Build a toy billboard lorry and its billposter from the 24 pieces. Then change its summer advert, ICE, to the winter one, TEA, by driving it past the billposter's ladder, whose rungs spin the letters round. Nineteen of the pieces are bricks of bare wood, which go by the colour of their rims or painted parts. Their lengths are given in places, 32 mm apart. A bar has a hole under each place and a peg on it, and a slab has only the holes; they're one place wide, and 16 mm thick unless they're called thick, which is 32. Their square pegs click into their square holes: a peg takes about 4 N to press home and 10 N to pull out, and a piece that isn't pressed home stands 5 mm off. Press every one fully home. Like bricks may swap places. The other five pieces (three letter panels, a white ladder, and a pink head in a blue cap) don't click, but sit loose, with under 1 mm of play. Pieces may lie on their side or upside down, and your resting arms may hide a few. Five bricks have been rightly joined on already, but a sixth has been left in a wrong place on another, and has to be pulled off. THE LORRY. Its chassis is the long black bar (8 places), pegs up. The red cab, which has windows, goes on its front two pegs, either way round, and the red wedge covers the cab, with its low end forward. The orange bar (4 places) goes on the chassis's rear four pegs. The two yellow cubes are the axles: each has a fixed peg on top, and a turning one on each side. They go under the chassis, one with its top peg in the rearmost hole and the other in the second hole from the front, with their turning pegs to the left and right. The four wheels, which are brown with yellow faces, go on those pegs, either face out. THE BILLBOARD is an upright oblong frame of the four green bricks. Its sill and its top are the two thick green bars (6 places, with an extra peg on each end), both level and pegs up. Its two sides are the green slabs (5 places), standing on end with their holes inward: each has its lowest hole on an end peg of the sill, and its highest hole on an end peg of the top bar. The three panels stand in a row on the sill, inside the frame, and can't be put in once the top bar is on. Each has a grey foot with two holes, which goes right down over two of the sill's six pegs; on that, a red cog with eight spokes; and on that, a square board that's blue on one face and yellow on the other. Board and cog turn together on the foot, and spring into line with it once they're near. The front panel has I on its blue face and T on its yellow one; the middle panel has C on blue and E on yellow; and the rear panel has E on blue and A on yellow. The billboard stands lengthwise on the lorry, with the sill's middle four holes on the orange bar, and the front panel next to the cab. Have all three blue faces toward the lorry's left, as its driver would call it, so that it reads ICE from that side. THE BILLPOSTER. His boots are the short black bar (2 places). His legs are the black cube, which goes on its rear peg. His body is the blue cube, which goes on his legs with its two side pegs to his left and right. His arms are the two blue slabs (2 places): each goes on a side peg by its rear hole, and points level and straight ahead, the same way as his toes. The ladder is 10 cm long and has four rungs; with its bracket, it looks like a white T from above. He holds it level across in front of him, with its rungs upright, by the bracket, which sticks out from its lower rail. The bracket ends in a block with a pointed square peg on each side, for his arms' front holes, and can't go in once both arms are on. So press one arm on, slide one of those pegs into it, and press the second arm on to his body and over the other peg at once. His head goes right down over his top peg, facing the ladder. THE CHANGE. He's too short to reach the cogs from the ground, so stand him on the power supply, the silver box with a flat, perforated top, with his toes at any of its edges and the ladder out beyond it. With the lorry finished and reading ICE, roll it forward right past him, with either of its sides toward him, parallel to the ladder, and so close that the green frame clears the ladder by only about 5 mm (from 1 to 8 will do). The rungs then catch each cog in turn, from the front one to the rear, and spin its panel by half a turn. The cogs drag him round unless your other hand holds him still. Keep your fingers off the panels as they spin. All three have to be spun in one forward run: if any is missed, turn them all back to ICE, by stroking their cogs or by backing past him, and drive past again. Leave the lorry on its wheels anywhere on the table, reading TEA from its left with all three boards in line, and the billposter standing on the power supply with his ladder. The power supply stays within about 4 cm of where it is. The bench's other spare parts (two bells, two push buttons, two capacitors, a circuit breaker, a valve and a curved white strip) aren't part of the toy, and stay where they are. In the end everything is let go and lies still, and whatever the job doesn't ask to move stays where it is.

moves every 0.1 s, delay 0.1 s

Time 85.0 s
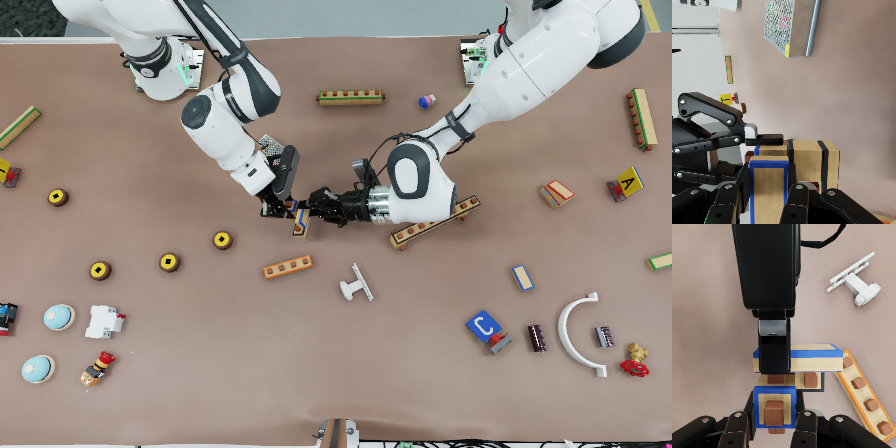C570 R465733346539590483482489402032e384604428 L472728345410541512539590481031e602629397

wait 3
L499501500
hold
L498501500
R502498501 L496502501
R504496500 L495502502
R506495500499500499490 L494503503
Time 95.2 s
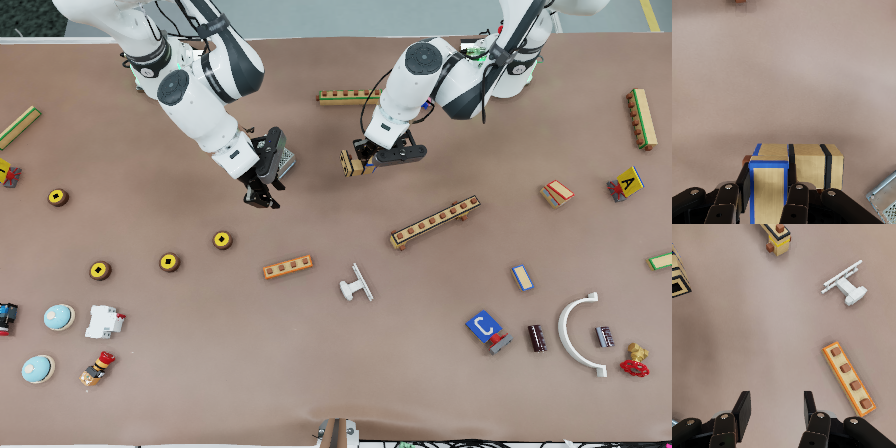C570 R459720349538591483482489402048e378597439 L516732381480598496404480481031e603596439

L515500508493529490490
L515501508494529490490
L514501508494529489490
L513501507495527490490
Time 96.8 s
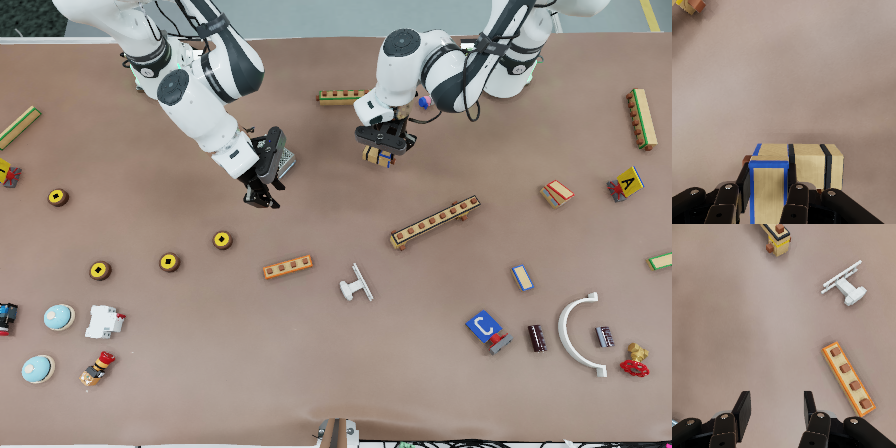C570 R459720349538591483482489402048e377597439 L527738389501600491408505540031e603595442

L498493496499505499490
L498494496499504499490
L497495496
L497497497
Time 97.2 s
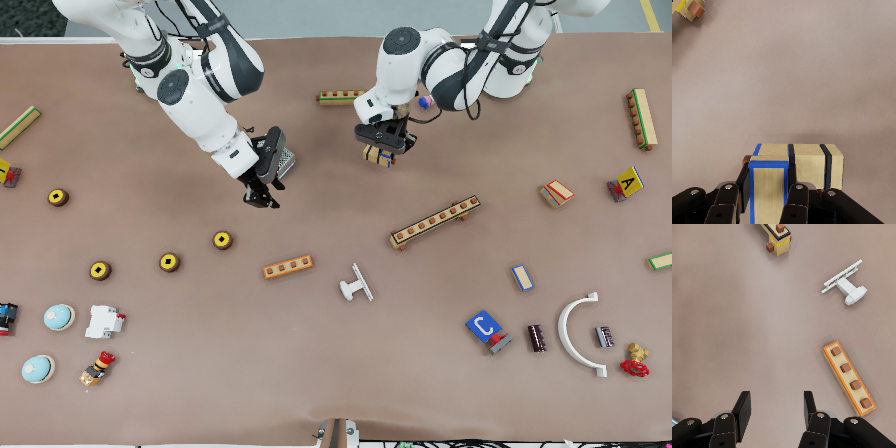C570 R459720349538591483482489402048e377597439 L528736388502599490410506543031e603595443

L497500498
L498501499
L499502500
L499503500
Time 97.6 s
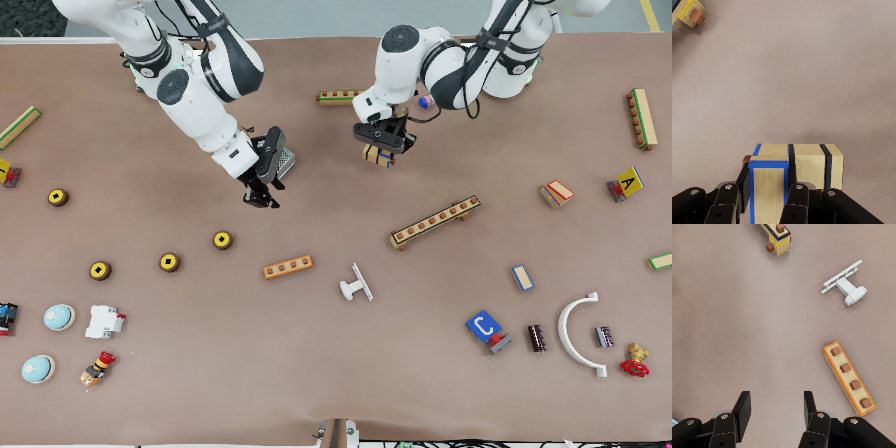C570 R459720349538591483482489402048e377597439 L527736388502599490410506544031e603595443

L499503500
L499503500
L499503500
L499503501
L499503501
L499503501
L503505504500507497490
L507508507500515494490
L511509510500521491490
L513510513500523490490
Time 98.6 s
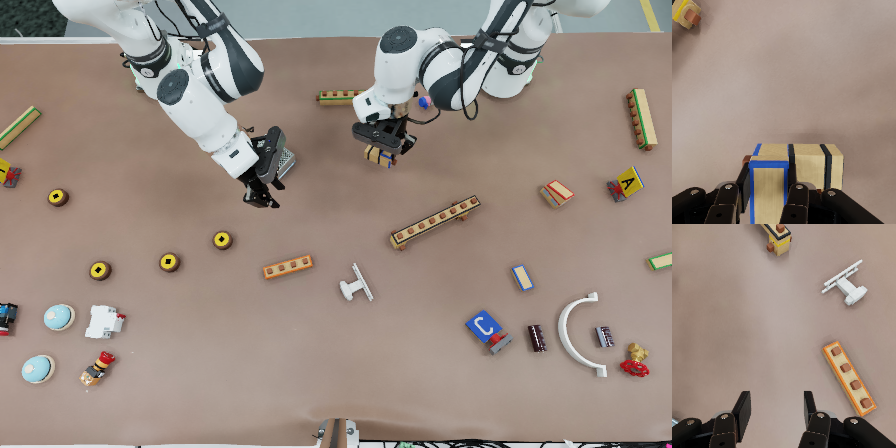C570 R459720349538591483482489402048e377597439 L529737388505599489415510551031e602595442

L511513511501519492490
L508515509501513494490
L506516507501509496490
L505516506501506497490
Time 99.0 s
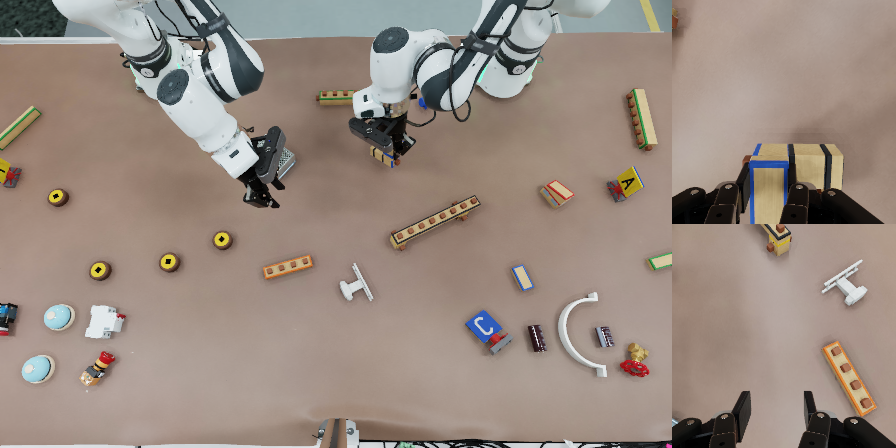C570 R459720349538591483482489402048e377597439 L531741390511599488426516566031e601596441

L503512505501504498490
L501510504
L499509502
L498508501
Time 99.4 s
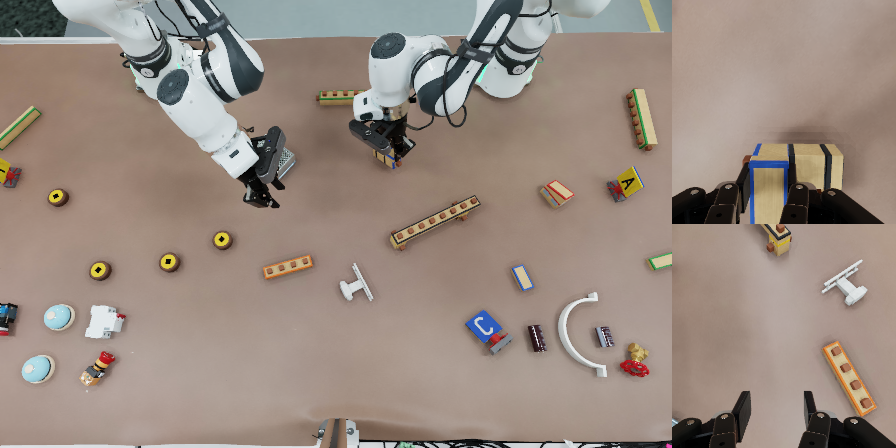C570 R459720349538591483482489402048e377597439 L533745392514598488430518569031e600597438

L497508501
L496508501
L495506501
L494504501499498503490
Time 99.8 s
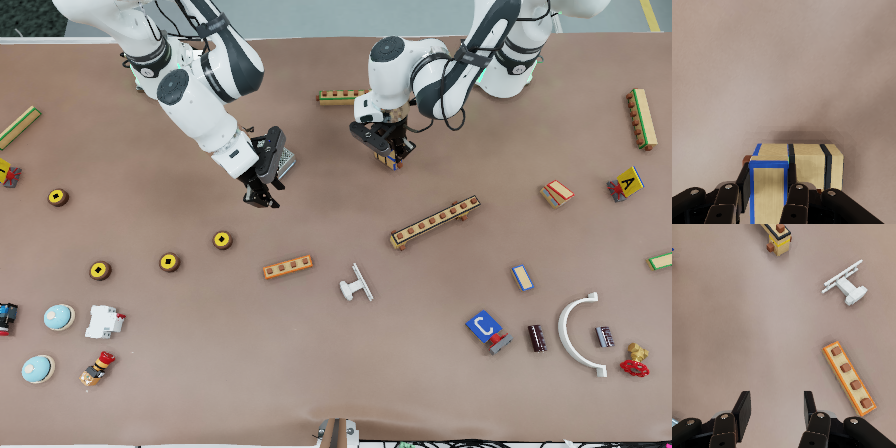C570 R459720349538591483482489402048e377597439 L534747392515598488431519570031e599598437

L494502501499498503490
L494501501499498503490
L495500501499498502490
L495500501
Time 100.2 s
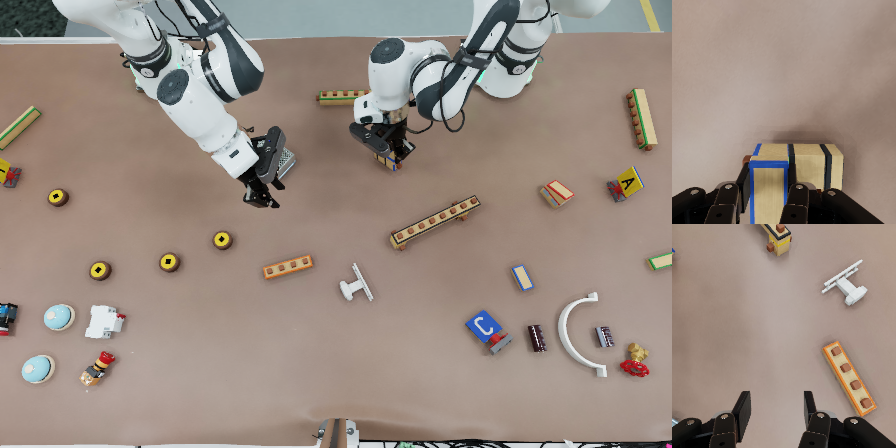C570 R459720349538591483482489402048e377597439 L533747391514598488431518570031e599598436

L496500501
L497501501
hold
hold
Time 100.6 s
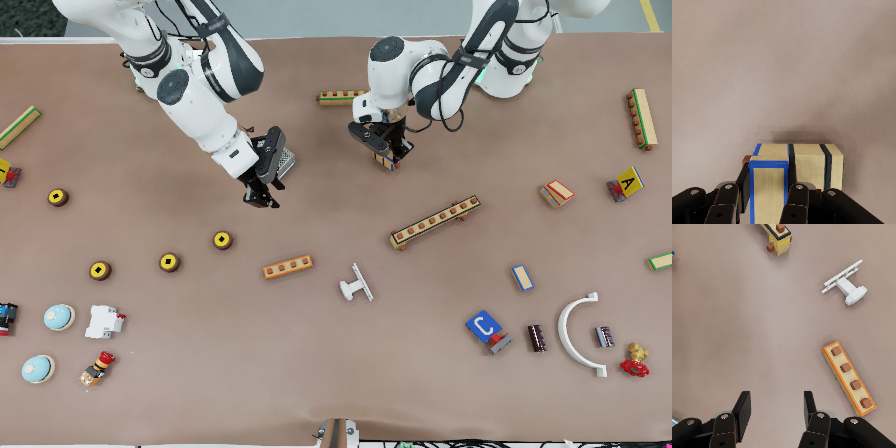C570 R459720349538591483482489402048e377597439 L532747392513598488430518569031e599598436

hold
hold
hold
hold
L501499500500500500517
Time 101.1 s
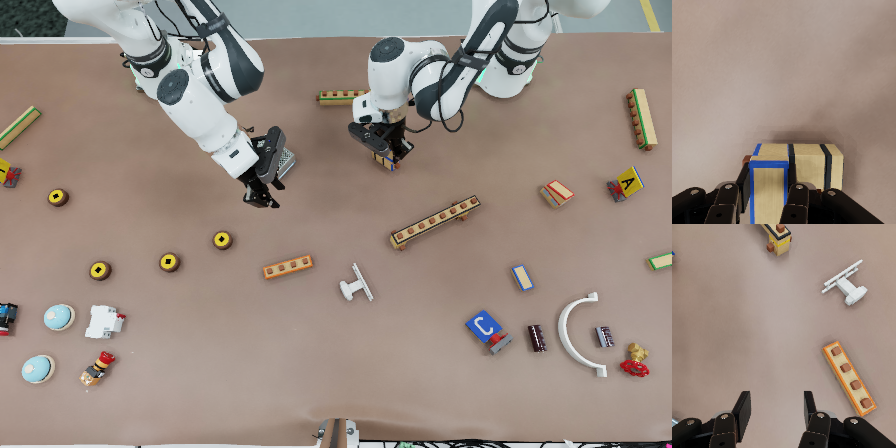C570 R459720349538591483482489402048e377597439 L532748392513598488430518569031e599598436

L501499500500500500517
L501499500500500500517
L501499500500500500510
L499487501500501500500
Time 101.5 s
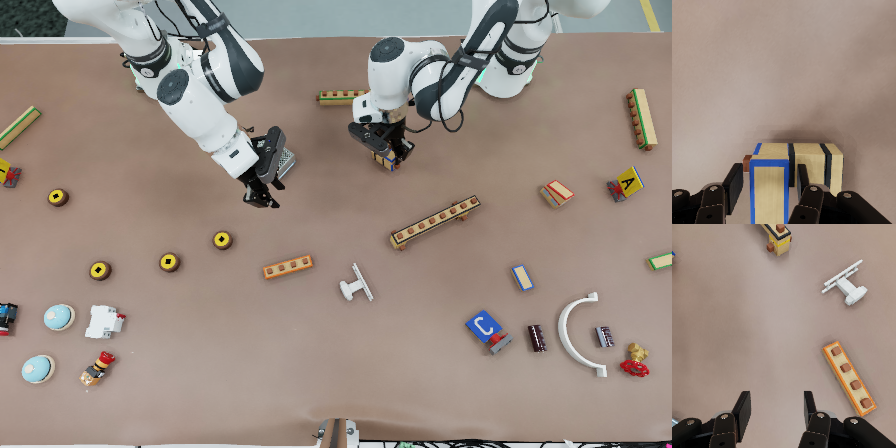C570 R459720349538591483482489402048e377597439 L532748392513598488430518569048e599598436

L497475502
L495467491501509500500
L495461481502516500500
L497462470503522499500
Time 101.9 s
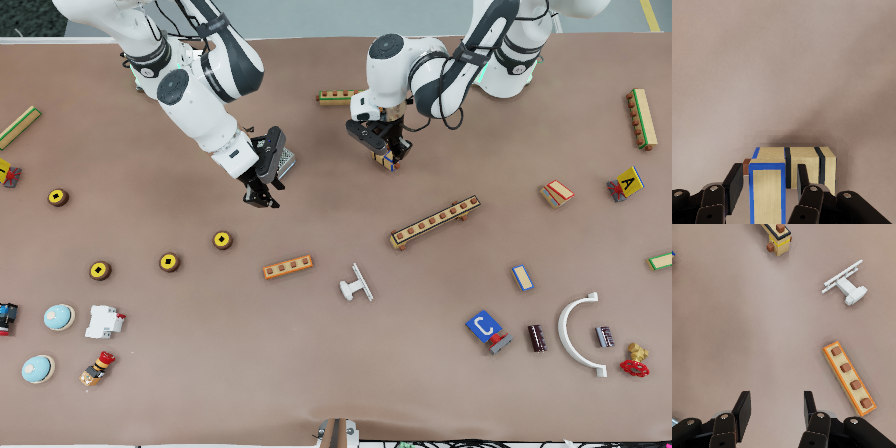C570 R459720349538591483482489402048e377597439 L530744390511599487432517572048e599598437

L498467464504524499500
L498473462505525498500
L496478463505526498500
L494483465506527498469
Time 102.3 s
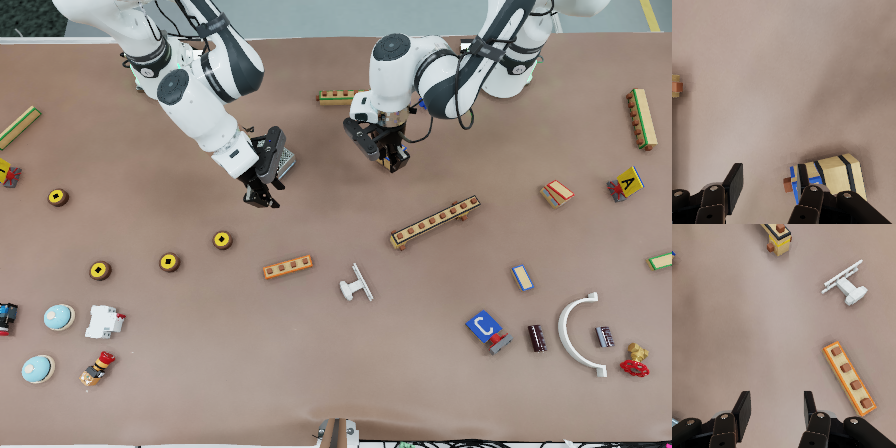C570 R459720349538591483482489402048e377597439 L528734376507599486454516587048e602597438

L491487466506527499469
R508502505505506497506 L489493466507527499470
R516505509511512495506 L488497466507527500485
R523507513516516493506 L487501465507527500500
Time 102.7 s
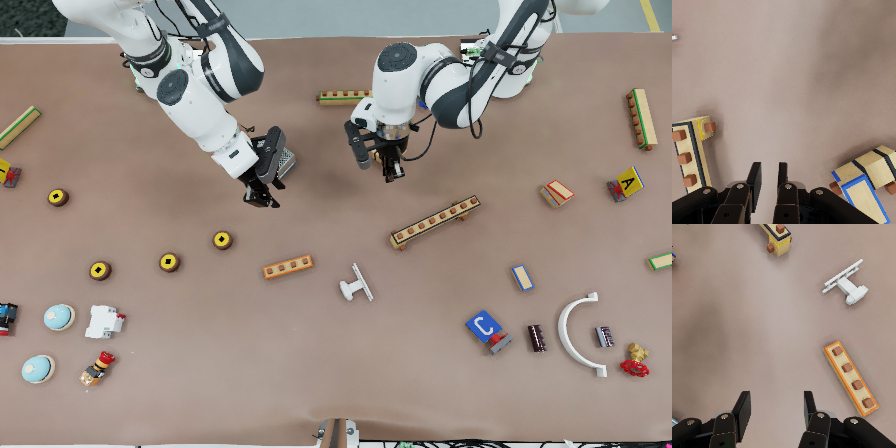C570 R459720350539591484480491402051e378597439 L527730366505599485476516596017e603598435

R529507513518519493500 L486502465507527500500
R533509511519520493500 L486503465507527500500
R534512509520520493500 L485503464506527500500
R535515508521520494500 L485502463506527500500
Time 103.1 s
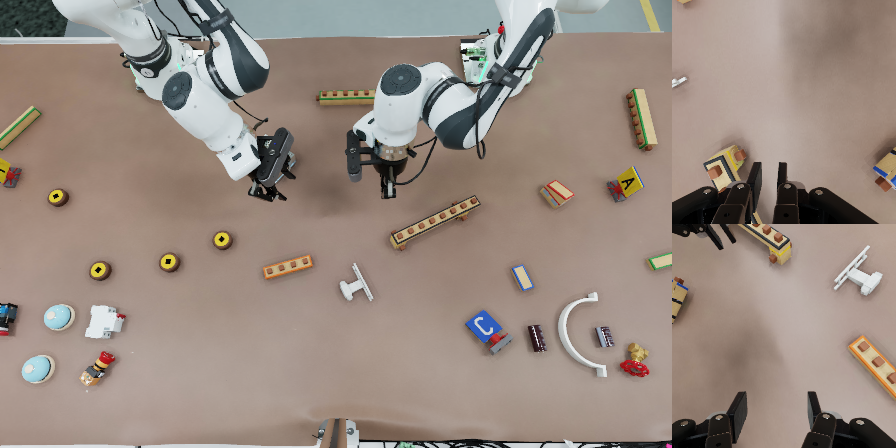C570 R465720356543590492464510407054e379597439 L524730354502599486502514599017e602601427

R534516507521520494500 L486502462505528500500
R535516507521520495500 L486502462504528500500
R535516507521520495500 L486502461504528501500
R535515508522520496500 L487503460503528501500
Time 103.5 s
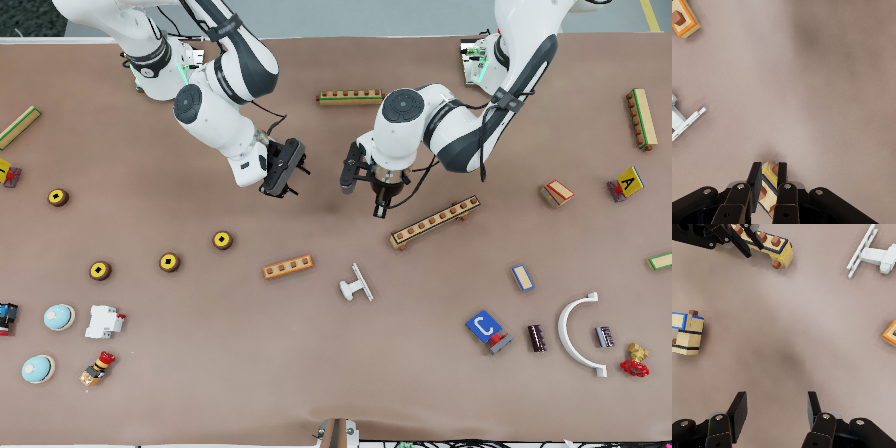C570 R474723362548588503447532422054e381600435 L521730341497599488532512594017e602607418

R534515508522520497500 L487505460503528500500
R534515507523520497500 L487508459503528500500
R534515507523520498500 L486511459503528501500
R534516507523519498500 L485515459502529501500
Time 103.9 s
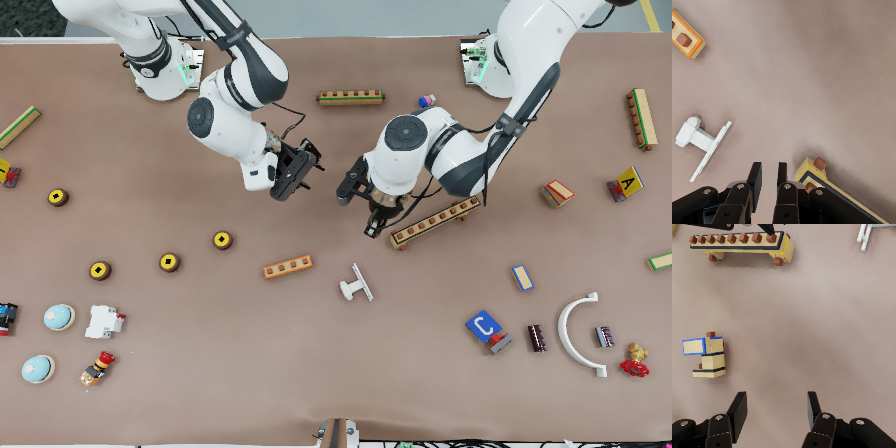C570 R482725366552584513435549442054e384603431 L518731329495599489556512582017e602614409

R534516507523519499500 L485519458502529502500
R534516507523519500500 L486522458502528502500
R534517507524519500500 L485524458502528502500
R534516507524519501500 L485525458501528502500
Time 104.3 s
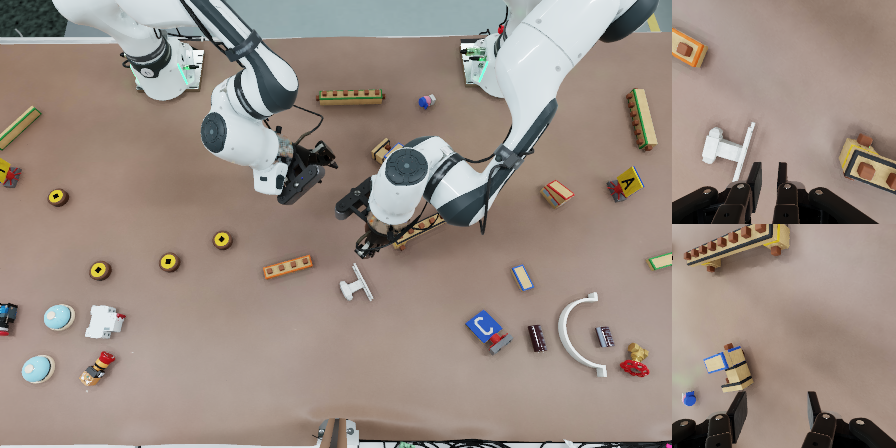C570 R489727370555581521428559463054e387606428 L516736318492599490574513566017e601623402

R534517507524518501500 L485525458501528502500
R533517507524518502500 L488518470502520502500
R533517507525518502500 L491510482502513502500
R533517507525517503500 L493503493502507501500
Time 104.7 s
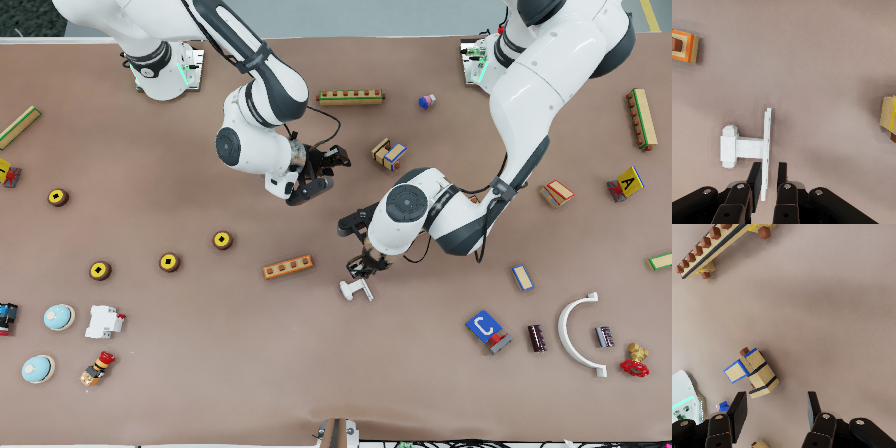C570 R499729376559575531423564493054e391611423 L513744306488599491587515547017e600635394

R533517507525517503500 L495498500502505500500
R533518507525517504500 L496495502502504500500
R533518507526517504500 L497495503502503500500
R533518508526516505500 L498497502502502500500
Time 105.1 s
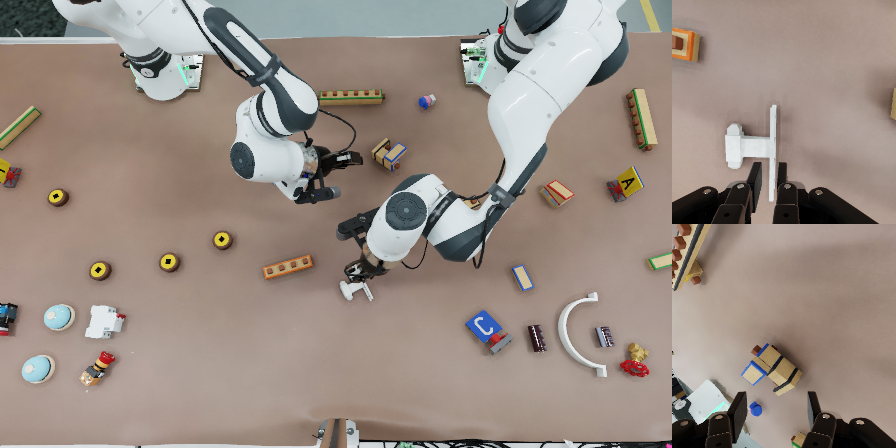C570 R505731380562569538422561517054e394615420 L512743306488599492588515545017e599638393

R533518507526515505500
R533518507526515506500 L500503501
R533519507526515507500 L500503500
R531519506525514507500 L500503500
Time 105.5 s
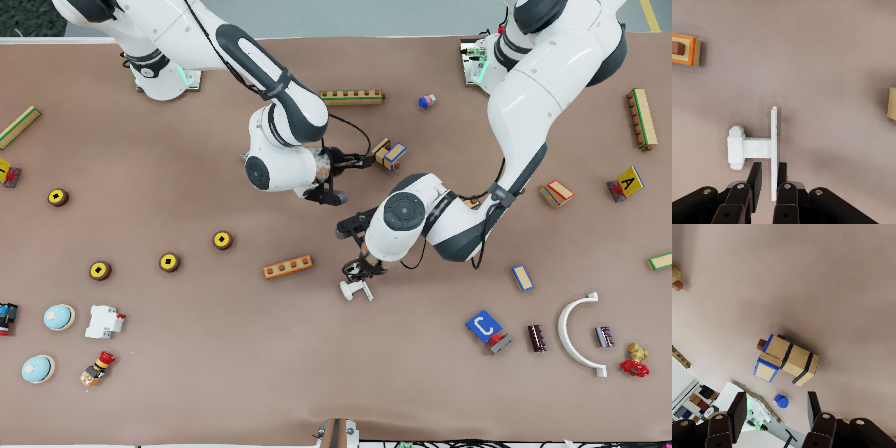C570 R515733385565561546424548544054e398622416 L512743306488599493589514544017e599638393

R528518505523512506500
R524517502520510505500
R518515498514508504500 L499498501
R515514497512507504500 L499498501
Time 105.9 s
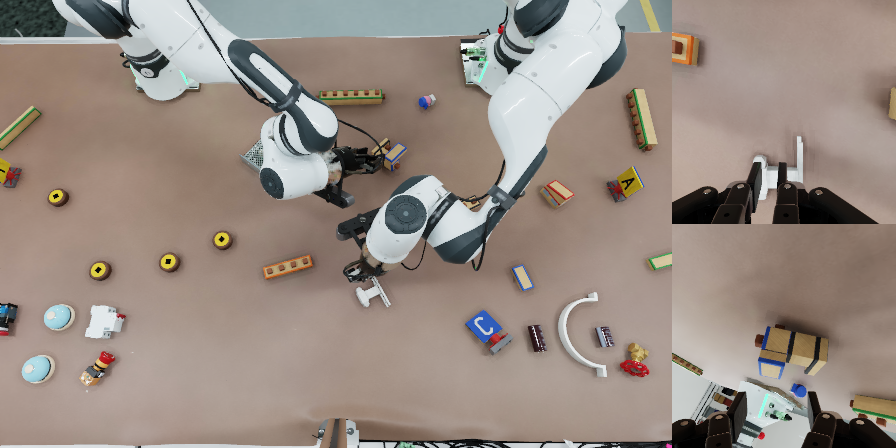C570 R521735388566555552426534558054e401627414 L512743306487599493589514544017e599639393

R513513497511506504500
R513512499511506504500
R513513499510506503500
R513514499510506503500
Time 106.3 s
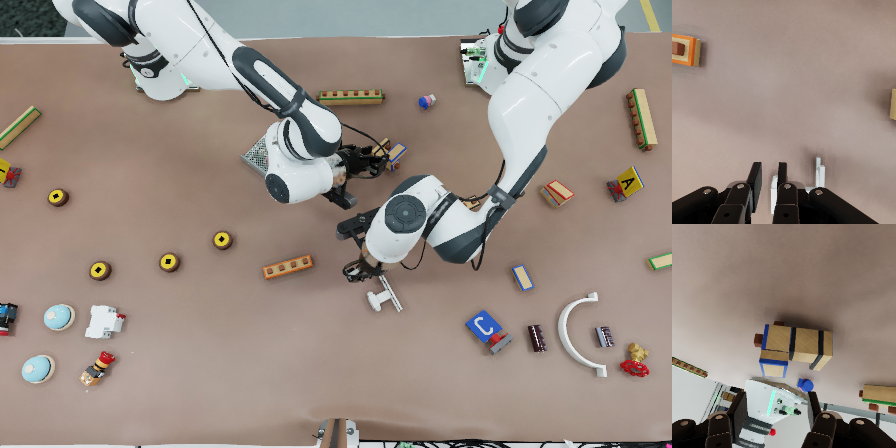C570 R523735389566552554427528562054e403630412 L511743306487599493589514544017e599639393

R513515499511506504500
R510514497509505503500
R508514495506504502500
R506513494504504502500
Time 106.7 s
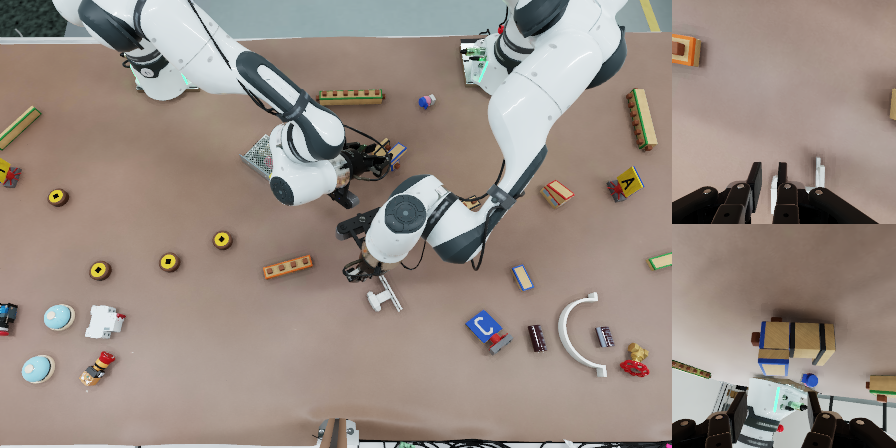C570 R526736391567550555429523566054e404632412 L511743306487599493589514544017e599639393

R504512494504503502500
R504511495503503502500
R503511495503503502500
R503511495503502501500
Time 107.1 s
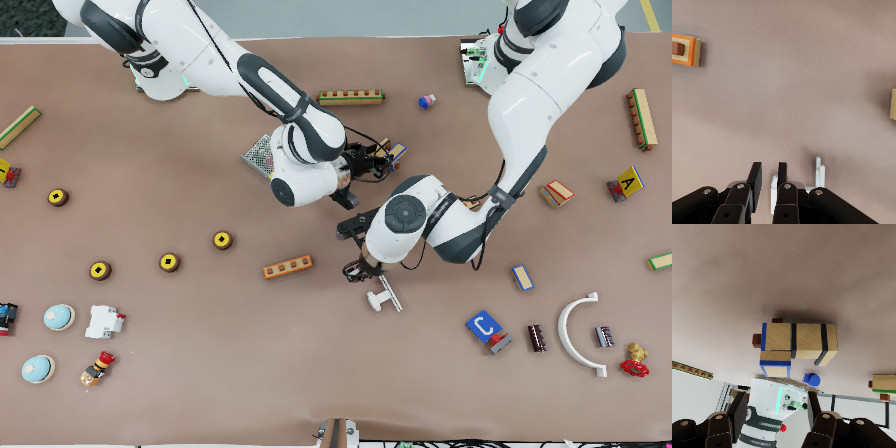C570 R526736390567549555429521568054e404633411 L511743306487599493589514544017e599639393

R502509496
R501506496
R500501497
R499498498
